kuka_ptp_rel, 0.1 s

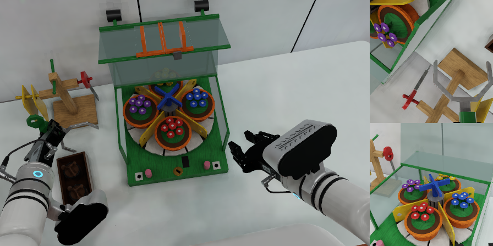R joints 14 83 -156 -128 -19 58 72, 330 -122 158, 70 31 -64, 41 -91 0, 32. L joints -42 -76 177 115 18 -77 19, 424 235 164, 84 1 -55, -34 79 -51, 18. Camera 103 35 782, 42 -8 -90, -19 -98 0

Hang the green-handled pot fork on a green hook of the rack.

L: PTP_REL {A1 1.28, A2 -1.22, A3 -0.80, A4 -2.29, A5 1.95, A6 0.64, A7 4.33}
L: GRIP(0.0)
